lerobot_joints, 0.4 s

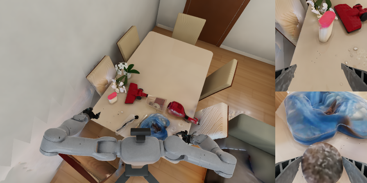R joints -18 21 -39 -103 35 -28 39, 155 -336 64, 29 66 -69, 91 -41 -1, 61. L joints 92 31 -42 -118 -93 -11 -10, 357 368 176, 65 -28 -70, -39 -92 0, 74. Camera -146 38 1389, 50 -3 -86, -1 -100 2
{"right_j1.pos": -17.6, "right_j2.pos": 21.1, "right_j3.pos": -38.8, "right_j4.pos": -103.2, "right_j5.pos": 34.7, "right_j6.pos": -28.1, "right_j7.pos": 38.6, "right_grip.pos": 74, "left_j1.pos": 91.6, "left_j2.pos": 30.7, "left_j3.pos": -42.1, "left_j4.pos": -118.0, "left_j5.pos": -93.0, "left_j6.pos": -11.3, "left_j7.pos": -9.6, "left_grip.pos": 90}

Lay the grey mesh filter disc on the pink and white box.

{"right_j1.pos": -18.2, "right_j2.pos": 26.5, "right_j3.pos": -28.1, "right_j4.pos": -115.6, "right_j5.pos": 37.2, "right_j6.pos": -15.8, "right_j7.pos": 42.0, "right_grip.pos": 24, "left_j1.pos": 91.6, "left_j2.pos": 30.7, "left_j3.pos": -42.1, "left_j4.pos": -118.0, "left_j5.pos": -93.0, "left_j6.pos": -11.3, "left_j7.pos": -9.6, "left_grip.pos": 91}
